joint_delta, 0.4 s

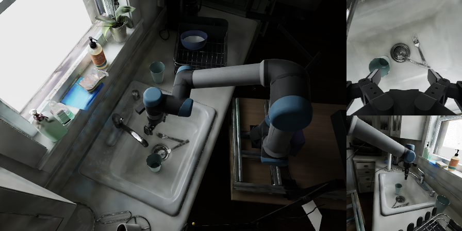R joints -188 -74 98 -114 -90 28, 589 56 130, 1 0 -100, -59 -81 -1, 85. Camera 475 498 1142, 3 -45 -89, -100 -8 0

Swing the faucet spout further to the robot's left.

R513510489505497536500
